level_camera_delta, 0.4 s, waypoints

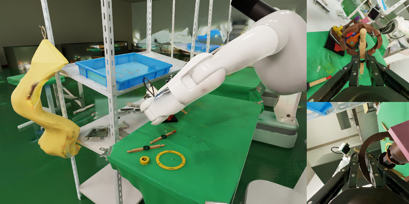R 91 317 1017, -57 19 -80, 30 95 2, 16. L 93 350 934, 21 26 94, 63 -77 7, 12. Camera 551, 0 35 94, 100 0 0

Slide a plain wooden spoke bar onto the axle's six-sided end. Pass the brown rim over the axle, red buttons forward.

R500500500500500500484 L499501513500500499488
